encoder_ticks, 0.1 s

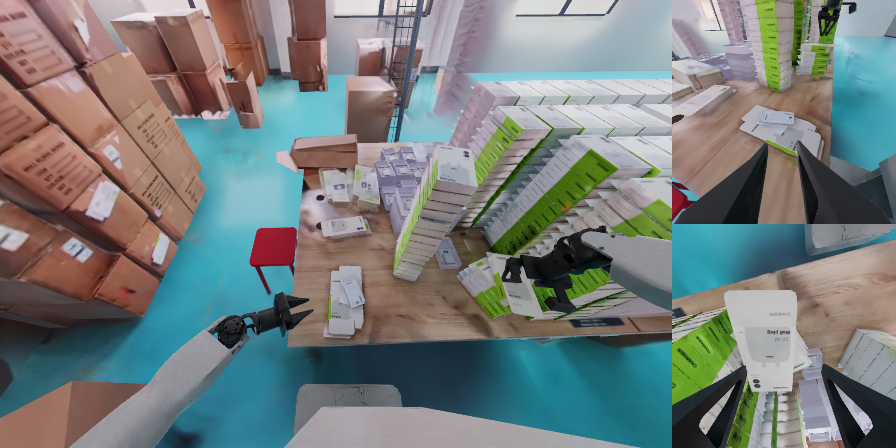R joints -39 -91 65 112 47 46 47, 414 -480 215, 8 -1 -100, 18 98 0, 90. L joints -23 50 -17 -112 25 -5 34, 364 149 137, 39 -87 -29, -91 -41 0, 34. Torso joints -220. Base. Head 0 52. Camera 159 62 804, 62 0 -78, 0 -100 0
1609,1018,2784,3325,2577,2568,2583,90,1782,2614,1849,779,2336,1986,2437,34,-220,0,0,2048,2048,2636

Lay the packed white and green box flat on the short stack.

done
